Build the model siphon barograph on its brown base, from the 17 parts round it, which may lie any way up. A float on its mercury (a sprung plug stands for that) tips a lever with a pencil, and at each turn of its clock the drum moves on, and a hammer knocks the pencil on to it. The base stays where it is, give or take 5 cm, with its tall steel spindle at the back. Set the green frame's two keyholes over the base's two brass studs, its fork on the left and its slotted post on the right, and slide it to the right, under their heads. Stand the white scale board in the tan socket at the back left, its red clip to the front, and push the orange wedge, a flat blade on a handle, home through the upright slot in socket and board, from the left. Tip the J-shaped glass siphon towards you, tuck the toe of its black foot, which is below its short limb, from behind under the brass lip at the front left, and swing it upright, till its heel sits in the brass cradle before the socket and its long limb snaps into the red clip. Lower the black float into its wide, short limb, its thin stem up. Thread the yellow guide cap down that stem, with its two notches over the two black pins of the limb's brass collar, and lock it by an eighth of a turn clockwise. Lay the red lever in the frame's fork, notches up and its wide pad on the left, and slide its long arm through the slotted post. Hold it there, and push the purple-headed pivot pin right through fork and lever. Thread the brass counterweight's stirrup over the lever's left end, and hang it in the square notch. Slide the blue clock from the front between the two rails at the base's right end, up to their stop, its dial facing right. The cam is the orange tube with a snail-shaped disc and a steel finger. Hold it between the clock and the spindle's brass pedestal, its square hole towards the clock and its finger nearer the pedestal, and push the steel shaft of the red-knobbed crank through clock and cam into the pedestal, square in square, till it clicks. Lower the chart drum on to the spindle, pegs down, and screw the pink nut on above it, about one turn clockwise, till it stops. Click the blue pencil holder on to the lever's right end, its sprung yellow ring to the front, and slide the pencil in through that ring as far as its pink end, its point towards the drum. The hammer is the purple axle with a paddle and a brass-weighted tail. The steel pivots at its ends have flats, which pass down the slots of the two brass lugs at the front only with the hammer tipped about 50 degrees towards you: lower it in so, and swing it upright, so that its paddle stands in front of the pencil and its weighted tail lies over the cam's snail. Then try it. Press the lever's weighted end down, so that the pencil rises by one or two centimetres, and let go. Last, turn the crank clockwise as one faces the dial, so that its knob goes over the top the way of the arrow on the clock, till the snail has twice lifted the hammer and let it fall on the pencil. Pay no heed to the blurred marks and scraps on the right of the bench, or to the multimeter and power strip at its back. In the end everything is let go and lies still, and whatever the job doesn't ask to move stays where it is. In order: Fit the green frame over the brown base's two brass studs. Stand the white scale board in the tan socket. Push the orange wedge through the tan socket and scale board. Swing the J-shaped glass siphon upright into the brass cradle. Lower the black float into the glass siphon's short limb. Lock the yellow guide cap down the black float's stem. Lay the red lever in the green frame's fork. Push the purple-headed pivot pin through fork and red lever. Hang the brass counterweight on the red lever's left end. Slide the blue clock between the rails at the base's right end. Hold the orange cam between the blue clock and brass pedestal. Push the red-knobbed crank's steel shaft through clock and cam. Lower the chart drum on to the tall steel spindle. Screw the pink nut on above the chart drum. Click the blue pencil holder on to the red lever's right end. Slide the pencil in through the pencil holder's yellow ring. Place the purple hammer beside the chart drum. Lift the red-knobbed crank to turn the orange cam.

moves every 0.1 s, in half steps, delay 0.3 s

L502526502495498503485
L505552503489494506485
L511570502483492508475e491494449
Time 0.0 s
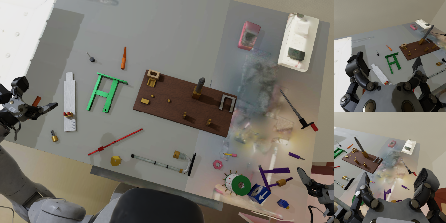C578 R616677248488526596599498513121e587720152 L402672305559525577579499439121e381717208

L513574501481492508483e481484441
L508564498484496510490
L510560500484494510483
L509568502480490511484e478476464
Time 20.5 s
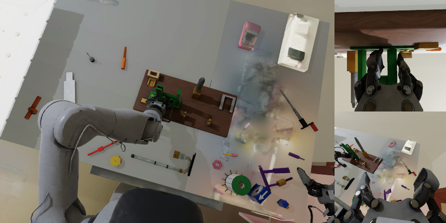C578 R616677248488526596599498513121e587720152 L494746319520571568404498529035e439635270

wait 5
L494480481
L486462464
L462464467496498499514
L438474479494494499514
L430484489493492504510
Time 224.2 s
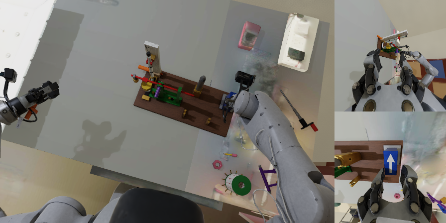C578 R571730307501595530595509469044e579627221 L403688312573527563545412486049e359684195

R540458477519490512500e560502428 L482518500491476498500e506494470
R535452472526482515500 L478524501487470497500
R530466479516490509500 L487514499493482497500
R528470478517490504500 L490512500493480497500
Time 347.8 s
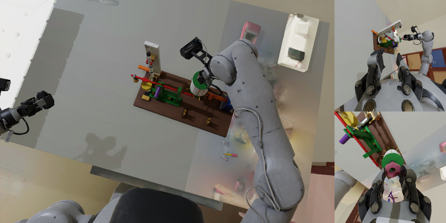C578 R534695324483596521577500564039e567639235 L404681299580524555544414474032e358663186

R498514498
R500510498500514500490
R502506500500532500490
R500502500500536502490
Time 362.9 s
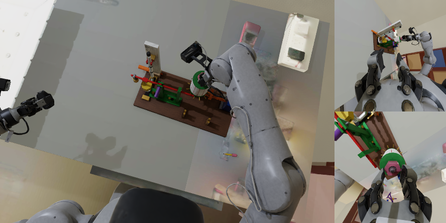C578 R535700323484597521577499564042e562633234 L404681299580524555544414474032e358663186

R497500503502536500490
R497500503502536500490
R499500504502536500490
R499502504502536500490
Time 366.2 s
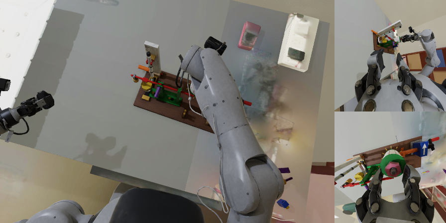C578 R535701324514596524586500449056e547629234 L404681299580524555544414474032e358663186

R504500499500464500500
R504498499500464502500
R504498499500464502500
R503500497500466500500
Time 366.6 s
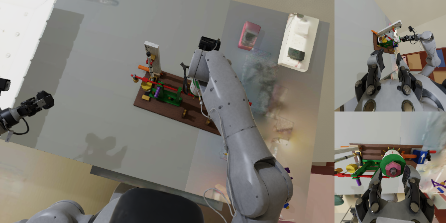C578 R534701324508596526597499474056e551627233 L404681299580524555544414474032e358663186

R502500498500466500500
R502500500500464500500
R504498501500464500500
R502500500500464502500
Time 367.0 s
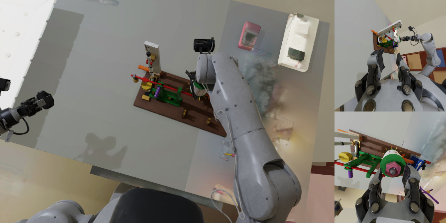C578 R534701324500596527600500502056e554627232 L404681299580524555544414474032e358663186

R502500502500466502500e526514505
R504500501500466500500e524518505
R500502500498464502500
R500502502500466502500
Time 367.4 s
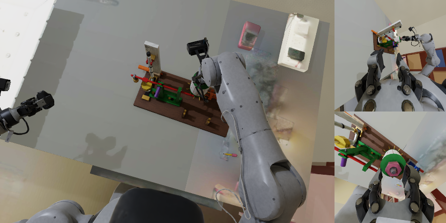C578 R534701324493596526596499529056e557627231 L404681299580524555544414474032e358663186

R502500502500466502500
R502500502500464502500
R503500503500466500500
R502502502500466500500
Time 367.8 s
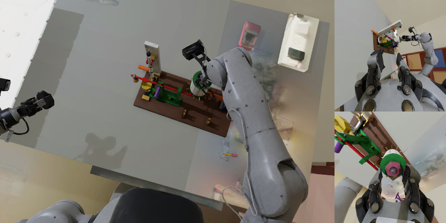C578 R534701323486596523584499554056e560630233 L404681299580524555544414474032e358663186

R500502502500480500500
hold
R498500502500500502476
R498500502500500502476
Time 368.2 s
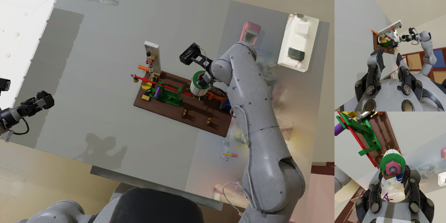C578 R534700323481596519568499573056e561633234 L404681299580524555544414474032e358663186

R500500502500500500485
R500502500500500500495
R498502500500500500495
R498500500500500500495
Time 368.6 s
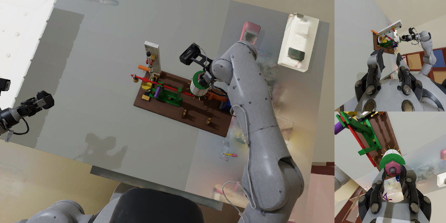C578 R534701323481596518567500574038e561633234 L404681299580524555544414474032e358663186

R500500500500516500505
R500500500500532500500
R500502500500538502500
R500502500500538502500e511492494
R500500500500536500500e509496494
R498500500500536500500
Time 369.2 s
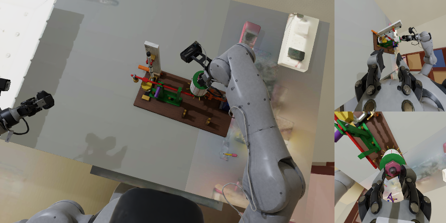C578 R534701323484596521578500562038e561632234 L404681299580524555544414474032e358663186

R498500500502536502500
R500500500502536500500
R500500500500536500500
R500500502500536500500
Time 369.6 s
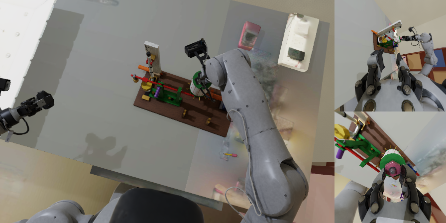C578 R534701323490596525592500538038e561631232 L404681299580524555544414474032e358663186

R500500502500536500500
R500500502502536500500
R500502502502536498500
R500502502500536498500e495510507
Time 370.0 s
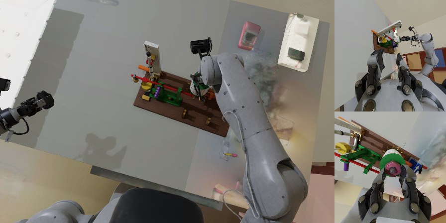C578 R535701323497596526599500511038e560629232 L404681299580524555544414474032e358663186

R500500502500536500500e496514509
R498502502500536502500
R500502502500538500500
R501502504502538500500
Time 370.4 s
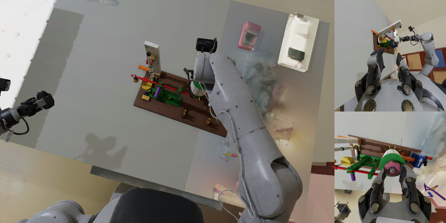C578 R535701323505596526599499484039e557630233 L404681299580524555544414474032e358663186

R501502504502536500490
R501504504500536500490
R503504503500522500516
R503504503502506498516
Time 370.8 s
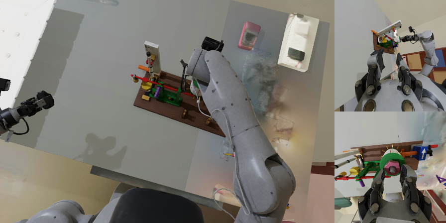C578 R535700323511596524591500458041e555631234 L404681299580524555544414474032e358663186

R502504502500500500512
hold
hold
hold
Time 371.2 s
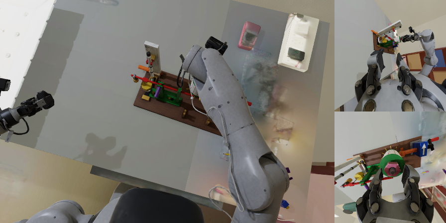C578 R535701324514596523584500446054e552632235 L404681299580524555544414474032e358663186

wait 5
R498476492
R498450482
R517460466502500498494
R538486449502500498494
R539500444
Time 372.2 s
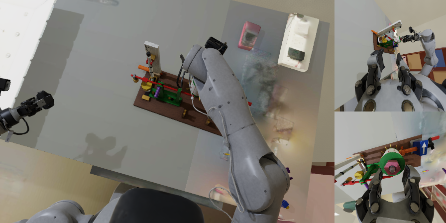C578 R534699322513597522585500447056e554631234 L404681299580524555544414474032e358663186

R539502444500498502500e549456451
R545506443502496500500e548460447
R553508441502496498500
R531504463
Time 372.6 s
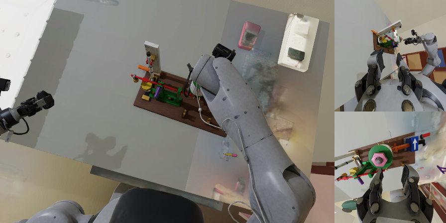C578 R540696313514596522585500447051e562624227 L404681299580524555544414474032e358663186

R529506463502492500500
R536512451504488499500e529470447
R546514441502488500500e531466436
R535504462502492498500
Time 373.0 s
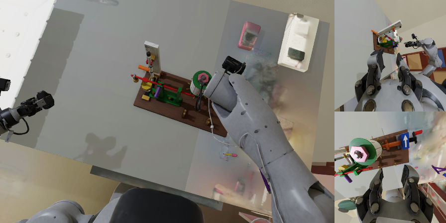C578 R548698304514596524586500450051e571618218 L404681299580524555544414474032e358663186

R529506465504492499500
R537510453504486499500e527482447
R545514441502484502500e531482436
R531506465502492500500
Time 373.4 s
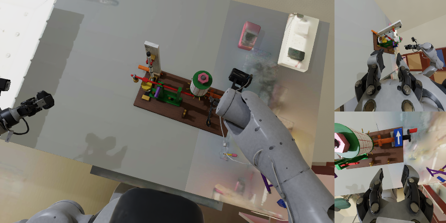C578 R555700295512596527590501457051e577614209 L404681299580524555544414474032e358663186

R529508465504492499500
R535512454506486499500
R543516442504484501500
R543514442504484501500
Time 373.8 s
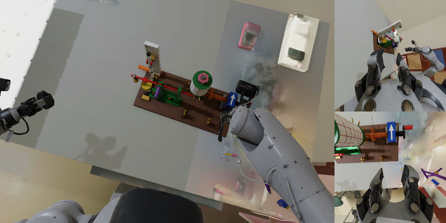C578 R562703286509595529594502465051e582612199 L404681299580524555544414474032e358663186

R543514442505484503500
R541514442505484503500
R541514442505484503500
R541514442505482503500
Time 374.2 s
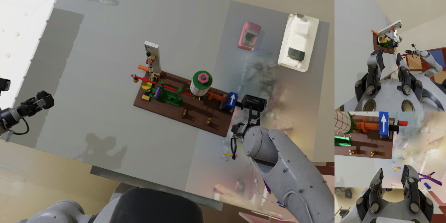C578 R570706276506594534597502477051e590613187 L404681299580524555544414474032e358663186

R539514442505482503500e539544416
R539514444505484503500e534550413
R535514445507482505500
R538512447507482505500
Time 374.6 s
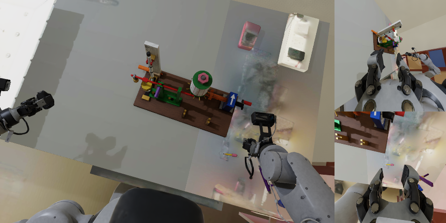C578 R579709264500593537600503491051e597618171 L404681299580524555544414474032e358663186

R538512447507484505500
R541512446507484503500
R541514446506484501500
R545514445506484499500
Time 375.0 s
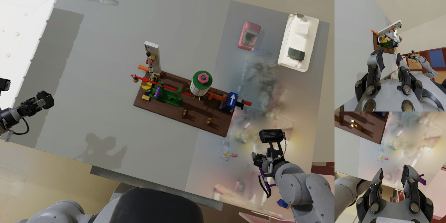C578 R587713253492592539600506506051e601626155 L404681299580524555544414474032e358663186

R545514443504484501500
R547512445504486501500
R548514447506486499500
R547516445506486499500e477490478
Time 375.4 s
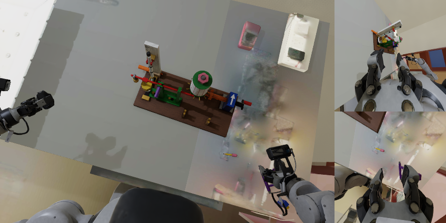C578 R594716241485590541598507521051e596627144 L404681299580524555544414474032e358663186

R545516445504486499500e482494481
R549516442503486497500
R547516445506486499500
R546516447506488499500
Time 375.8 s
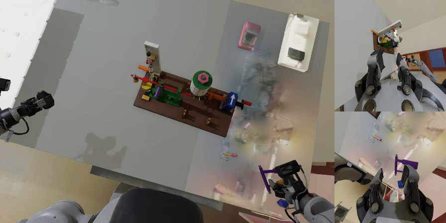C578 R603720230479588542594506534051e592626138 L404681299580524555544414474032e358663186

R544518447504488499500
R542520448504486499500e501514487
R542520450506486499500e503512493
R526512468502494500500
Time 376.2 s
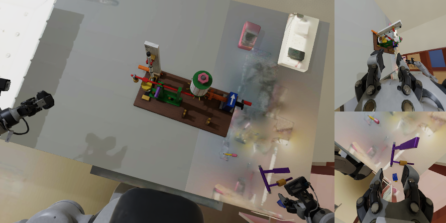C578 R612724218476588541589504545051e591629133 L404681299580524555544414474032e358663186

R526514470502494500500
R529518463504490499500
R531518465504492499500e507502505
R523512474504494499500e506486519
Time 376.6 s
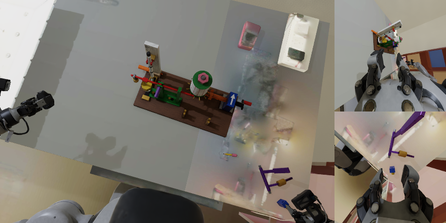C578 R619727209473587541585502553051e591632131 L404681299580524555544414474032e358663186

R517512474
R511514483500498500500
R507518492500496500500e511490522
R503518497e513480532
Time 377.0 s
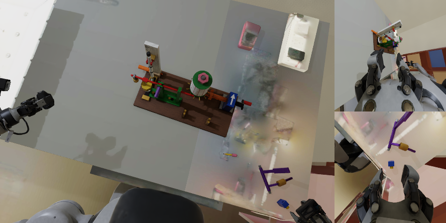C578 R624731202471587541582500558051e593633132 L404681299580524555544414474032e358663186

R502516491498496500500
R503514493
R503512497e508482529
R502510500502498500500e508474537
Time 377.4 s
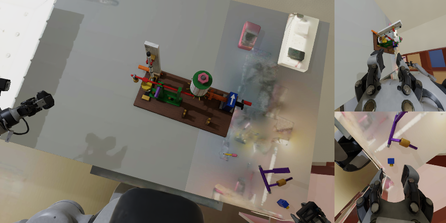C578 R625734200470587540580500559051e594632135 L404681299580524555544414474032e358663186

R502512491
R504510491
R502504498e504488520
Re502488518
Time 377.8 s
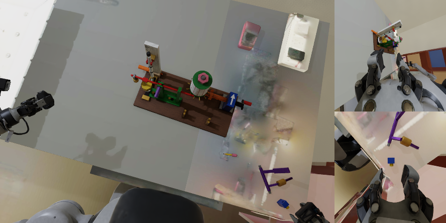C578 R625736200469586540580500561051e596630139 L404681299580524555544414474032e358663186

hold
hold
hold
hold
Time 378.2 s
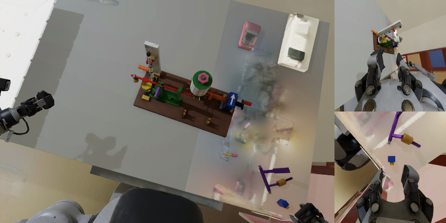C578 R626738199470586540579500561051e597628142 L404681299580524555544414474032e358663186

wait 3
R490520510500500498493
R483534518500500498493
R475538518498500500495e517494539
R484526512e514486546
R486524501
R493522504
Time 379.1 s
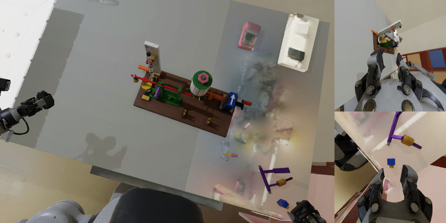C578 R624741202471587541580498560045e598629143 L404681299580524555544414474032e358663186

R492522508
R493518506e510498527
R493514506e509494531
R494514499
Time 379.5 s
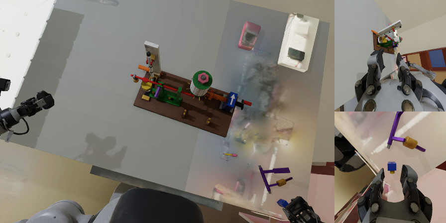C578 R622745203471587540580499560044e600628149 L404681299580524555544414474032e358663186

R496512501
R497512503
R495512505
R497508503e505496521
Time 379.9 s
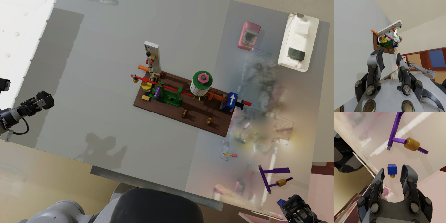C578 R621748204471587540580499560044e602628153 L404681299580524555544414474032e358663186

R498504500500500500460e502494520
R499502496498500500460
R500502498500500500469
R500502500500500500475
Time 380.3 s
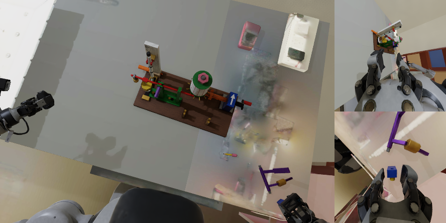C578 R621749205471587540580499560038e602629154 L404681299580524555544414474032e358663186

R500500500500500500475
R500500498500500500475
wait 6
R500472500
R498444500
R474434522498502502490
R446438543499504504490e458440532
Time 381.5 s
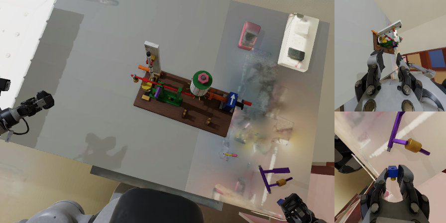C578 R620749205471587540580499560026e602627155 L404681299580524555544414474032e358663186

R435452547498506511490e466450540
R440466536494510518490
R445474530494510518490
R448476534496510517490
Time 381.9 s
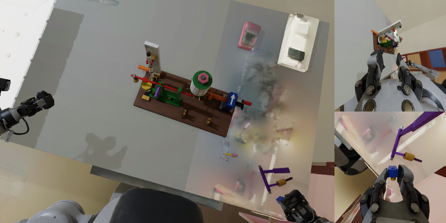C578 R613737211469586541582502557026e595618158 L404681299580524555544414474032e358663186

R445476537494512522490
R452480533496510519490e485482546
R452482535496510517490e485482552
R449482538493512522490
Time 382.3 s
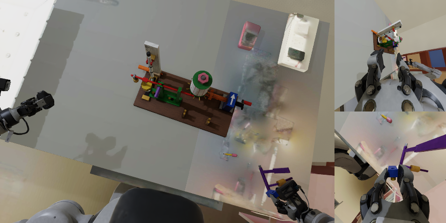C578 R602731218460582541585516550026e592613164 L404681299580524555544414474032e358663186

R456484532494510520490
R459486536494510520490
R452484543495512524490
R461488535496508519490
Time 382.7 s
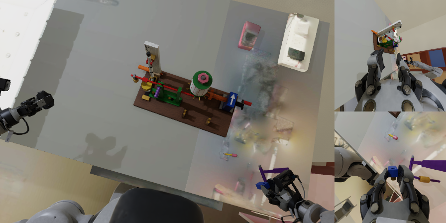C578 R592726226452576543586530541026e589611172 L404681299580524555544414474032e358663186

R461490535494508520490
R457486546495510524490
R465492538496506519490
R467494538494506520490e518516506
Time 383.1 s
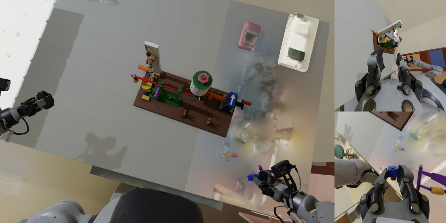C578 R584723234445569546583545533026e588610180 L404681299580524555544414474032e358663186

R462488549493510526490e536526478
R465484545499508523490
R466484548501508522490
R463488555497510525490e531530503
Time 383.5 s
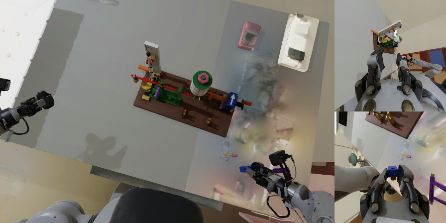C578 R576721243438562547577559524026e589612186 L404681299580524555544414474032e358663186

R469492544498506521490e530530498
R467490544499508523490
R463488555496510528490
R468492542496506521490e526532505
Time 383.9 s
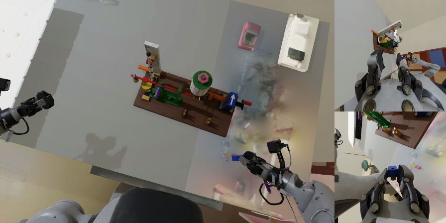C578 R569718253432552551568571518026e594617185 L404681299580524555544414474032e358663186

R468494542496506519490e535540490
R463484557498512527490
R467486546499510523490
R467492544496510521490e535550492
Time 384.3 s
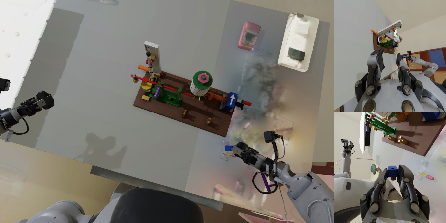C578 R563716262428543554557582512026e599622187 L404681299580524555544414474032e358663186

R462490553497512525490e543564489
R467482548501510524490
R469490548499510523490
R465490557497512523490e521554514
